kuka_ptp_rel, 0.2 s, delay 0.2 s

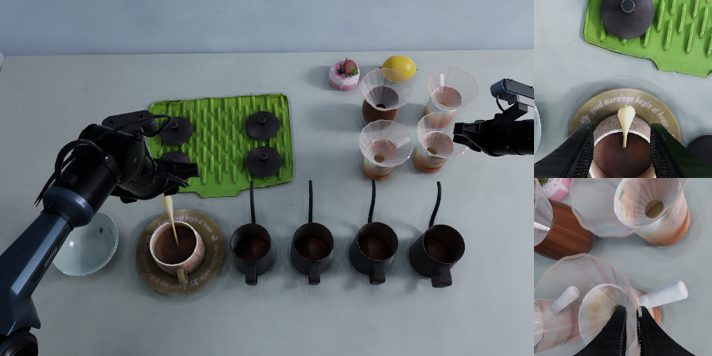R joints -16 116 -80 47 47 -42, 473 -309 99, 47 43 -77, 7 -89 -45, 7. L joints -16 88 -67 5 62 -30, 321 240 162, 23 5 -97, 23 -97 0, 40. Camera -1 6 862, 44 6 -90, 5 -100 -4

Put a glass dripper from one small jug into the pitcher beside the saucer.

R: PTP_REL {A1 -0.57, A2 -1.00, A3 -3.35, A4 -2.59, A5 3.54, A6 3.57}
R: GRIP(0.0)
